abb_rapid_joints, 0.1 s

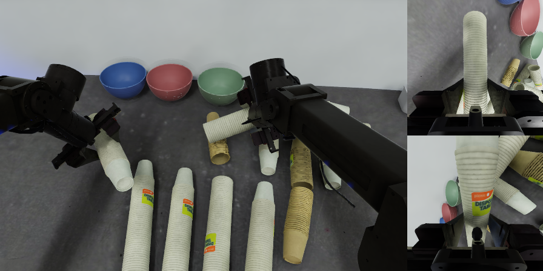R joints 20 130 115 -31 6 80, 579 -112 138, 66 14 -73, -64 -40 -66, 49. L joints -7 111 94 -46 10 -53, 466 206 121, 38 -23 -89, 59 -68 43, 47. Camera 72 -47 607, 68 7 -73, 10 -100 0
T_ROB_R: MoveAbsJ [20.0,130.0,114.6,-30.6,5.9,80.2], vmax, fine, tool0;
T_ROB_R: g_MoveTo 48.6;
T_ROB_L: MoveAbsJ [-7.1,111.1,93.7,-45.7,10.0,-53.1], vmax, fine, tool0;
T_ROB_L: g_MoveTo 46.7;

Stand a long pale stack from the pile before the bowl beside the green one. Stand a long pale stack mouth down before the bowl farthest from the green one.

T_ROB_R: MoveAbsJ [23.2,133.4,118.3,-27.1,9.1,71.8], vmax, fine, tool0;
T_ROB_R: g_MoveTo 37.3;
T_ROB_L: MoveAbsJ [-4.9,115.3,100.2,-47.8,15.9,-61.7], vmax, fine, tool0;
T_ROB_L: g_MoveTo 36.1;
